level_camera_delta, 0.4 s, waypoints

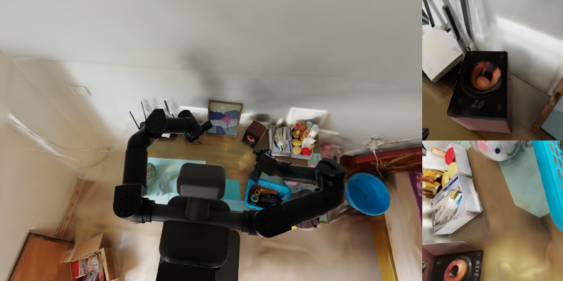R 344 1229 545, 36 81 47, -85 8 52, 106. L -127 1265 715, -32 78 54, 43 62 -65, 107. Camera 1446, 2 89 46, 100 -2 0

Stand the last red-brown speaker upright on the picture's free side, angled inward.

R500500500500500500501 L504517499488540533499
